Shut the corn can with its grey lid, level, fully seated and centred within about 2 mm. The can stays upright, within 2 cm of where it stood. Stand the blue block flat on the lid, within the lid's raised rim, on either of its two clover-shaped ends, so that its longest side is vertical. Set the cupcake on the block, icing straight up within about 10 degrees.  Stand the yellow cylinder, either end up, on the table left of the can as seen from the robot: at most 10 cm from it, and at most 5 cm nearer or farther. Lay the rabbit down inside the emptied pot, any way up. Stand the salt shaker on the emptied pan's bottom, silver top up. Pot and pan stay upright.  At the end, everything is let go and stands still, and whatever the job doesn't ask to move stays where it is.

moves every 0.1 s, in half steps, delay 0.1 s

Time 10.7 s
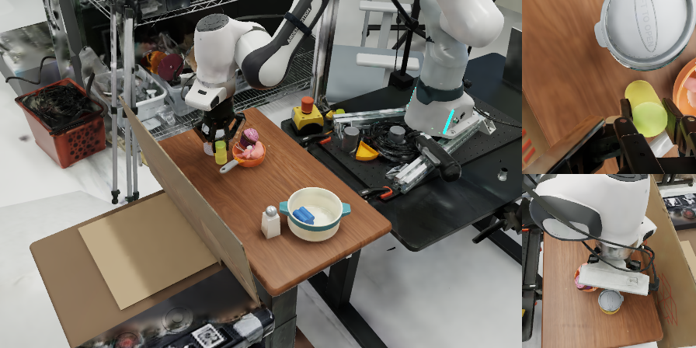C541 R470700504500600504597499526030e565569531

R483512487491498497490
R483506487491498497490
R483500485492498499490
R485500484492498499490
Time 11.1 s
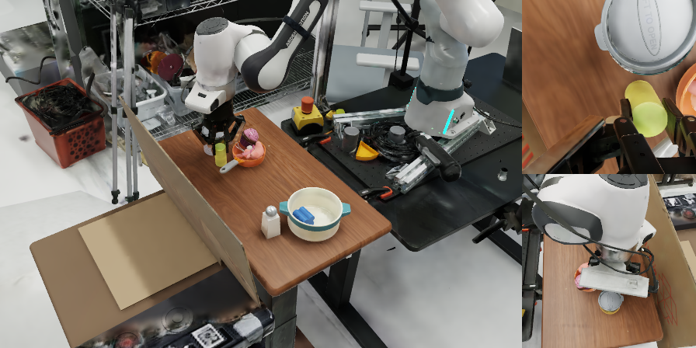C541 R470702504500600504597499526030e564569530

R485500484491496497490
R487500486491496497490
R490500488493498497490
R492500491
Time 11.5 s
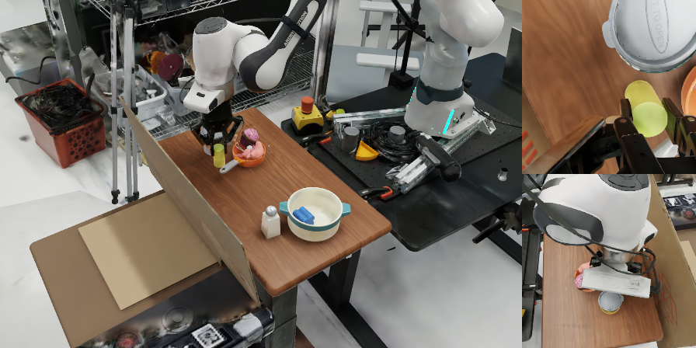C541 R468702503499600501596500526030e564570530

R499500492
R503500493
R508500497
R508500499
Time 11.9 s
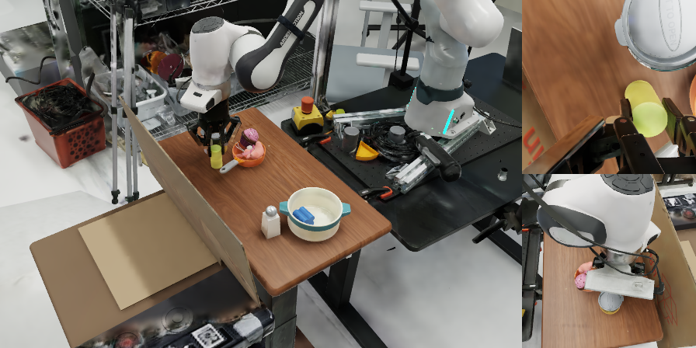C541 R467702502500600500596500527030e563571531

R506500501
R504500501
hold
hold
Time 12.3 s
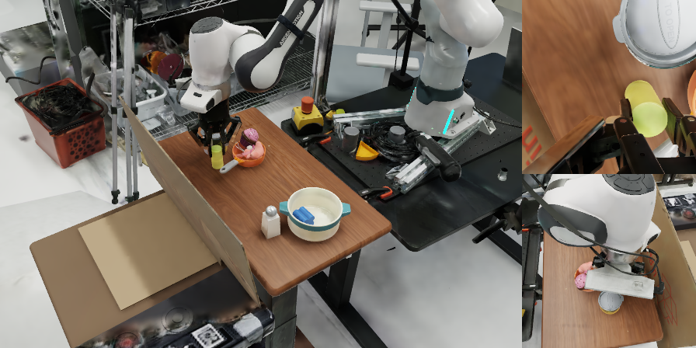C541 R468702502500600500596500527030e563571531

hold
R502500502500500500519
R502500502500500500519
R502500502500500500519
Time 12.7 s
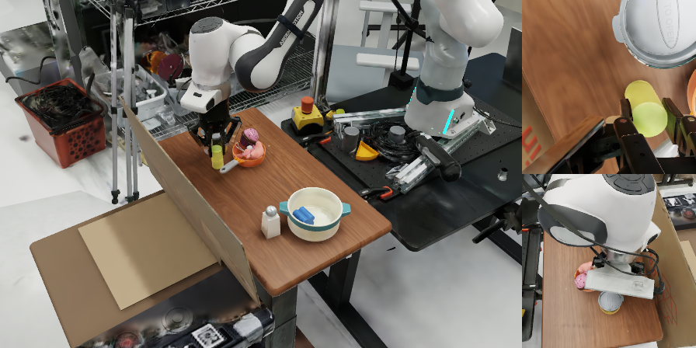C541 R468702502501600500596499527042e563571531

R500498502500500500512
R500472500
R500448500
R498412513503492504539
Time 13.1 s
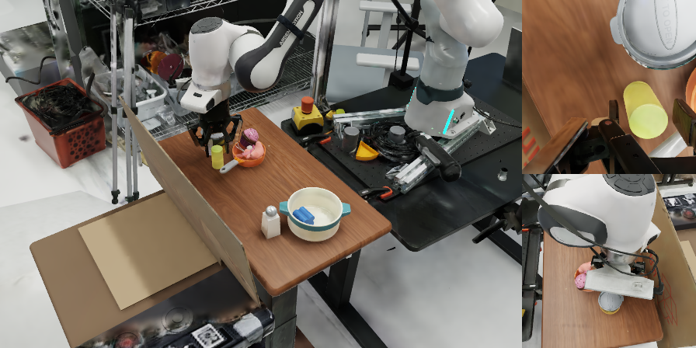C541 R468701502501600500596499527049e564570531

R496382525505486505539
R498396555509478504537
R499422575511474506527
R501456583513474506517
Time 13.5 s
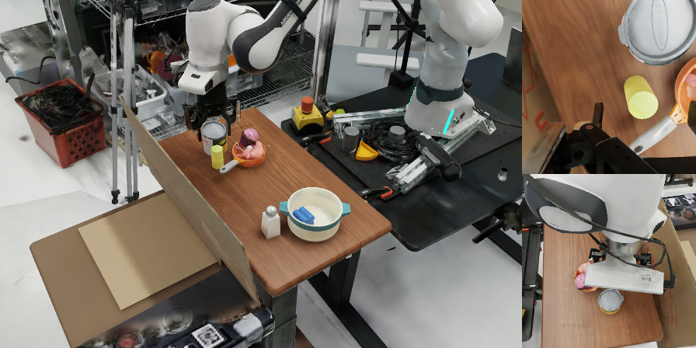C541 R466687506499600501594500534081e567566533

R507482570513480504507
R508504553511484504500
R505512540511486504500
R502514532509486506500
